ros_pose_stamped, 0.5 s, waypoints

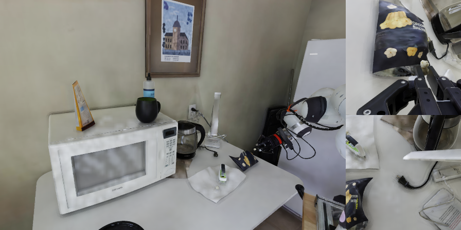R 546 386 75, -61 65 -44, 19 67 72, 13. Camera -598 211 599, 77 56 -30, 60 -80 4
pose: {position: {x: 0.5461, y: 0.3859, z: 0.0750}, orientation: {x: 0.047, y: -0.848, z: -0.405, w: 0.338}}
gripper: {position: 0.0133}

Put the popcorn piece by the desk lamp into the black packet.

pose: {position: {x: 0.5540, y: 0.3805, z: 0.0571}, orientation: {x: 0.003, y: -0.838, z: -0.407, w: 0.364}}
gripper: {position: 0.0000}
